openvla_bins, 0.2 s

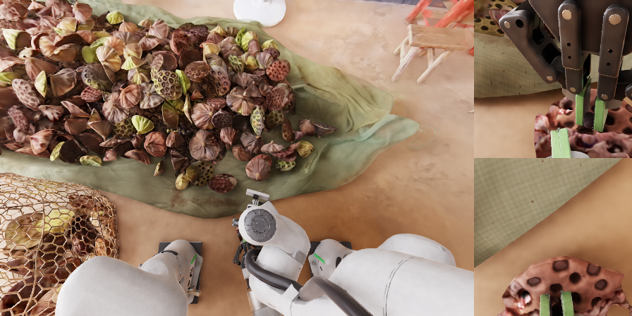R 46 275 678, -1 38 92, 98 18 -6, 10. L 27 313 667, -28 -71 65, 95 -29 10, 0. Camera 779, 0 -32 -95

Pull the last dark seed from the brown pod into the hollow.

128 128 128 128 128 128 0 128 128 128 128 128 128 1
